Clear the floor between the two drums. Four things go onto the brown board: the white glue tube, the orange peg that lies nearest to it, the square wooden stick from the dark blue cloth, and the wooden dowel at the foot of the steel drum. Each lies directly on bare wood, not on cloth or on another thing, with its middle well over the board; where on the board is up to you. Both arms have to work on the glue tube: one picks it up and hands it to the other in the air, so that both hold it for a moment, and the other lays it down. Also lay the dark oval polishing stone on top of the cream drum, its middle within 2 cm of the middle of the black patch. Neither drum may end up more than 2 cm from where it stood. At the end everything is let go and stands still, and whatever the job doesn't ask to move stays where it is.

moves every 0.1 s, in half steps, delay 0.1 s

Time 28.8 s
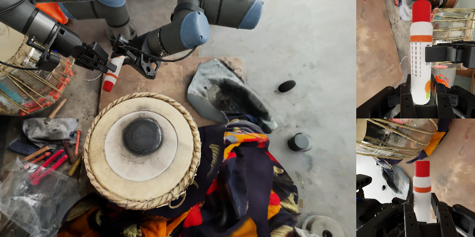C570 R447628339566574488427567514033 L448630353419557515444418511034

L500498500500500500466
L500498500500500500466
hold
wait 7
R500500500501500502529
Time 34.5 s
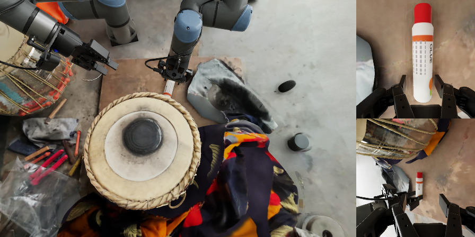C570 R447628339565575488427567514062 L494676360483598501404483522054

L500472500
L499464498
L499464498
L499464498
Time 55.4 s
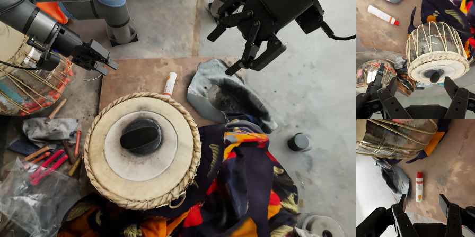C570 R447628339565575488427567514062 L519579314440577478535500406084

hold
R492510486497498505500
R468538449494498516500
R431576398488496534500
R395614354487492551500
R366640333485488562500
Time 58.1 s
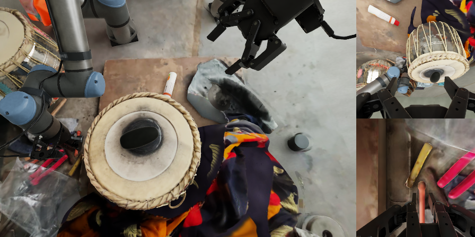C570 R399686286501599483400500493025 L519579314440577478535500406084

R502504499
R502502499500502500475
R502500499500502500475
R500500500500500500476
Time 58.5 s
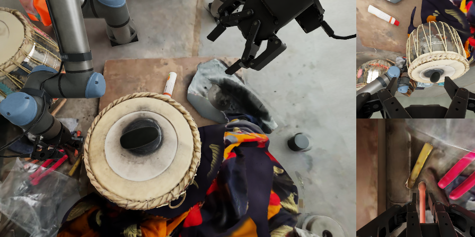C570 R399686285501599483400500494019 L519579314440577478535500406084

R500500500500500500487
R500500500500500500487
R500500500500500500487
hold
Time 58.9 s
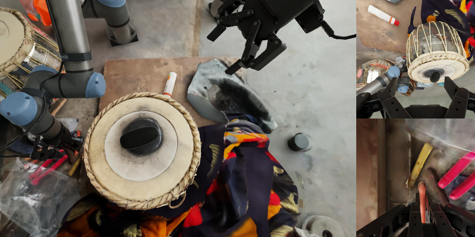C570 R399686285501599483400500494013 L519579314440577478535500406084

hold
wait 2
R499498498
R500496494
R501488487
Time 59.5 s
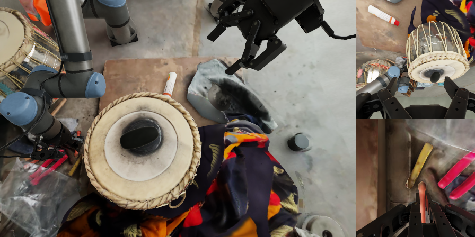C570 R399686285501599483400500494013 L519579314440577478535500406084

R502484483
R501482481
R501480481
R501480481
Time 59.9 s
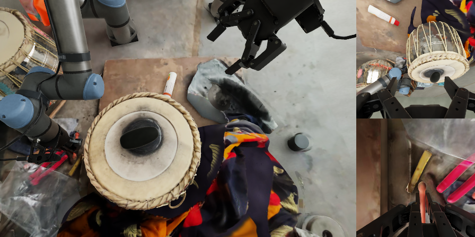C570 R399683282501599483400500494013 L519579314440577478535500406084

R501482481
R503480481
R503482481
R501488489
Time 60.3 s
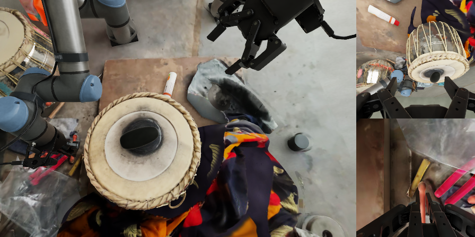C570 R399680279501599483400500494013 L519579314440577478535500406084

R500494494
hold
hold
R518494514500502500490
R563480549500506500490
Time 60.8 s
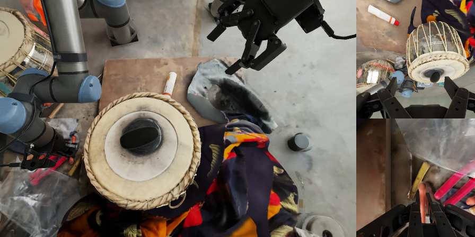C570 R400679278501599483400500494013 L519579314440577478535500406084

R611464597500512500490
R638456635498516501490
R628464652498518499490
R600476643498516499490
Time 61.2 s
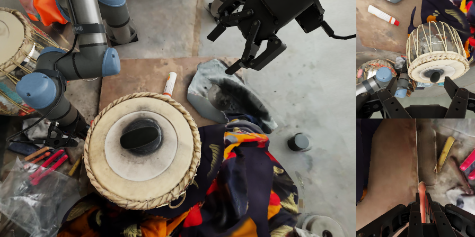C570 R419674297499599484400500502013 L519579314440577478535500406084

R560488600498510499490
R527494547
R507498511
hold
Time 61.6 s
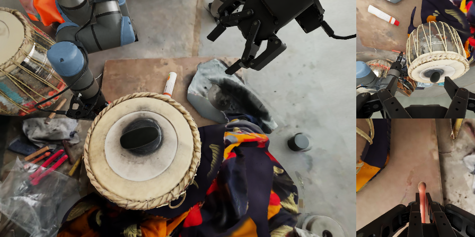C570 R429672313499598483400500507013 L519579314440577478535500406084

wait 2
R500506500
R500516500
R500524500
R500524500
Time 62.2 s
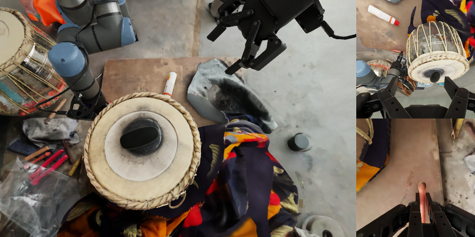C570 R429673313499598482400500507013 L519579314440577478535500406084

R500516500
R500512500
R500512500
R500512500502500501519
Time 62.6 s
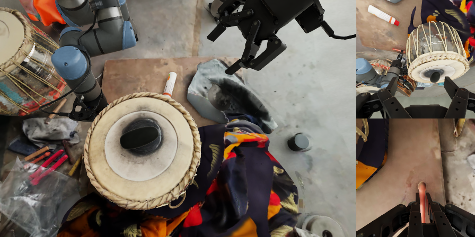C570 R429676313499598482400500507013 L519579314440577478535500406084

R501510502502500501519
R500504500500500500519
R500502500500500500511
R498498501
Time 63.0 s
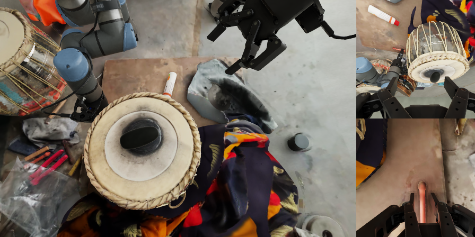C570 R429677313499598483400500507032 L519579314440577478535500406084

R498494501
R500484500
R499476498
R499474498
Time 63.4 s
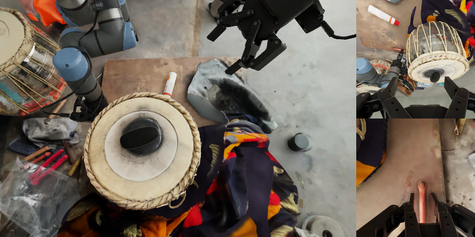C570 R429676313498599483400500507032 L519579314440577478535500406084

R499474498
R500474500
R500474500
R499482498
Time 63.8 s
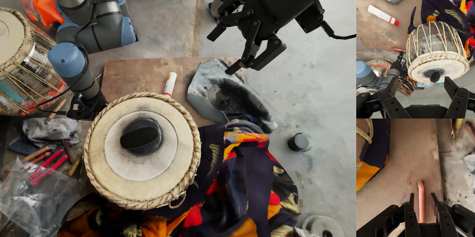C570 R429672313498599483400500507032 L519579314440577478535500406084

R501492498
hold
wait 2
R491498490502506499500
R466500468506522498500
